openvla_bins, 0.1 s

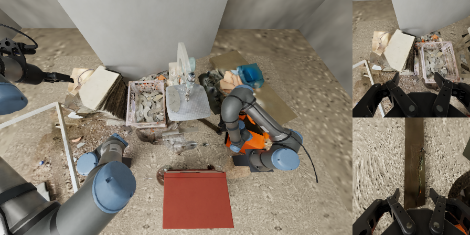R 456 130 1170, -22 23 95, 60 -74 32, 78. L -548 -178 522, -5 -14 99, 100 -2 5, 87. Camera 1154, 1 -39 -92

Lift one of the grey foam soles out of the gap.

128 125 123 125 131 127 233 128 128 128 128 128 128 255
